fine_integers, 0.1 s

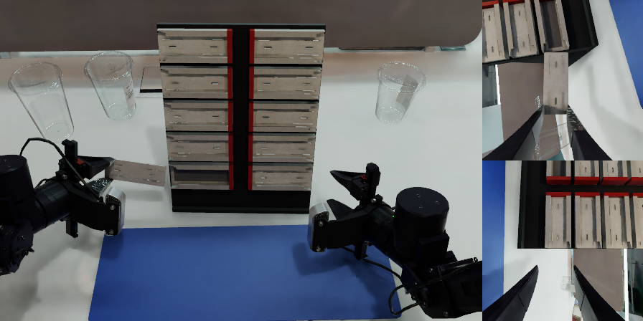R 468 -144 86, 83 47 -30, 34 0 94, 51. L 503 232 96, 78 -50 -37, -32 18 -93, 38. Camera 8 10 708, 64 0 -77, -1 -100 -1
46802,-14418,8586,12657,17891,14490,5086,50254,23250,9633,-10908,19488,-13417,3782

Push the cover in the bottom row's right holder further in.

45233,-15485,9907,12513,17883,14553,5212,50259,22589,9447,-10969,19473,-13299,2718
